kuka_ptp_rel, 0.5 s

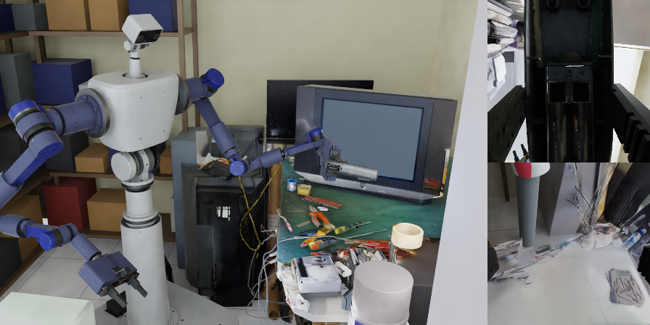R joints -127 67 108 -137 24 34 -11, 397 -417 53, 89 3 -46, 16 -95 26, 82. L joints 45 91 -118 -78 -72 79 -28, 617 390 247, 62 -78 9, 4 14 99, 44. Base. Camera 1307 -1142 864, -55 76 -34, 81 59 0

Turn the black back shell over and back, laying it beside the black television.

L: PTP_REL {A1 4.43, A2 -4.45, A3 9.29, A4 -6.85, A5 27.21, A6 7.66, A7 10.78}
L: GRIP(32.8)
